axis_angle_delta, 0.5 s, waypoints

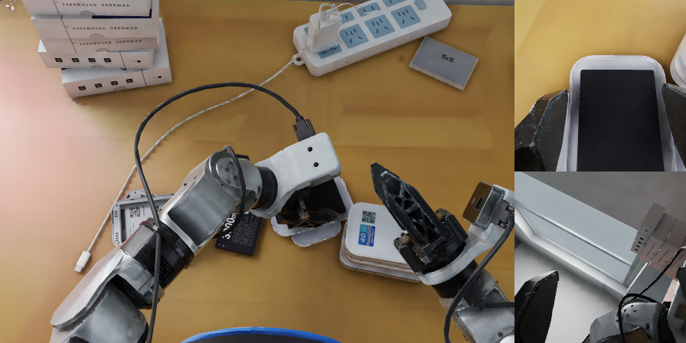R 301 -103 186, 68 61 41, 52 -1 -85, 72. L 351 -58 20, 24 -70 -68, -94 -33 1, 55. Camera 42 8 739, 42 2 -91, 4 -100 0

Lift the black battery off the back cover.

right position: 0.0 0.0 0.0; gripper: 7.2
left position: -0.1 0.0 -0.2; rotation: 0.10 0.99 -0.10 0.2; gripper: 5.4
